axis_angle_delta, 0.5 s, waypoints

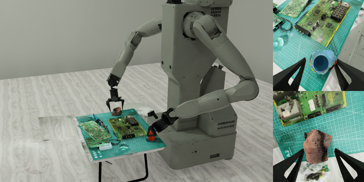R 412 -267 30, -5 28 -96, 96 -25 -12, 88. L 309 198 54, 36 -55 -75, -83 -55 0, 79. Camera 934 1717 926, -31 -89 -34, -95 33 0

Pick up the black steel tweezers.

right position: 0.2 -0.6 1.7; rotation: -0.81 0.50 -0.30 0.8; gripper: 9.0
left position: -0.5 0.4 0.9; rotation: 0.27 0.96 0.10 0.6; gripper: 8.0
